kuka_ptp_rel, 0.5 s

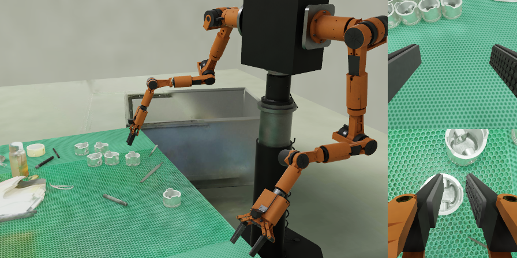R joints 86 -57 -66 -77 36 64 -9, 343 -682 118, 39 -14 -91, -33 -95 0, 26. L joints -80 -88 105 -100 17 44 -21, 559 392 174, 75 0 -67, -1 -100 -1, 72. Torso joints 139. Base. Camera 1274 1103 913, -57 -75 -34, -80 60 0

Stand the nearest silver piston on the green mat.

R: PTP_REL {A1 -1.29, A2 1.12, A3 1.08, A4 1.83, A5 1.40, A6 -0.87, A7 -1.33}
R: GRIP(27.8)
